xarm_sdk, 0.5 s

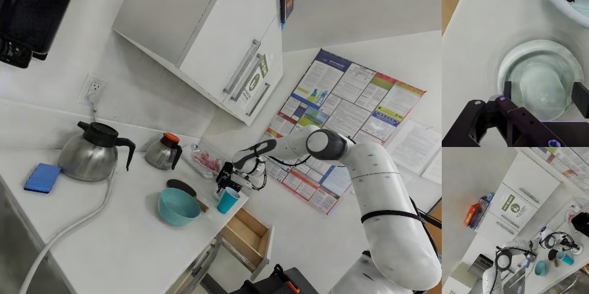R 673 -170 33, 7 -4 -100, 50 86 0, 71. Camera 54 670 431, 71 -69 -15, -53 -66 53
arm.set_servo_cartesian([672.8, -170.3, 33.3, 179.9, 4.8, 149.9])
arm.set_gripper_position(679)

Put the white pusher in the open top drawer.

arm.set_gripper_position(160)
